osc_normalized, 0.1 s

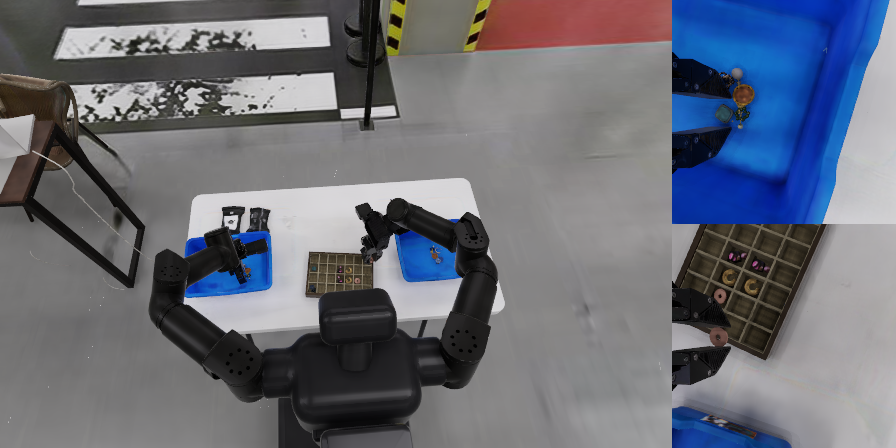R 452 -124 94, 1 1 -100, 31 -95 0, 21. L 448 362 19, 1 0 -100, -95 -32 -1, 31. Camera -160 44 1437, 50 -3 -87, -7 -100 0

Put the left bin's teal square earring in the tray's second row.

[-0.017, 0.081, -0.064, 0.004, 0.001, 0.007, 0.69, 0.001, -0.002, -0.003, 0.000, 0.000, 0.000, 0.39]
